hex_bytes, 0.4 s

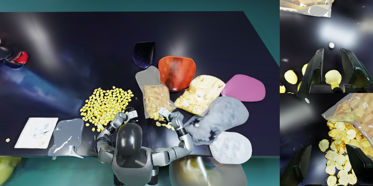R 148 1016 415, -49 82 29, 51 1 86, 59. L -49 1089 431, 60 78 16, 24 2 -97, 29. Camera 1127, -1 85 53, 100 1 0

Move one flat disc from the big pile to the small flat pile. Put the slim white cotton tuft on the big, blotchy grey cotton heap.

80080080080080080043A5757CE4C978F536B0770B
